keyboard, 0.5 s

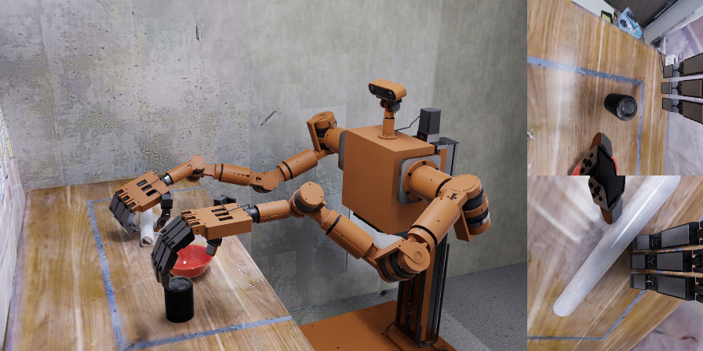R -421 869 1832, 8 91 40, 99 -2 -16, 43, tips -132 -49 135, -146 -104 127, -118 -128 127, -94 -152 115. L -166 730 1348, 3 98 17, -34 17 -93, 121, tips -132 38 143, -217 178 106, -191 209 105, -162 233 93. Base. Camera 899, 0 34 94, 100 0 0

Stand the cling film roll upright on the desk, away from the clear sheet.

R> a1 f2 x24 thumb -5 -1 -2 index -1 -1 -1 middle 20 20 -14 ring 24 24 -11
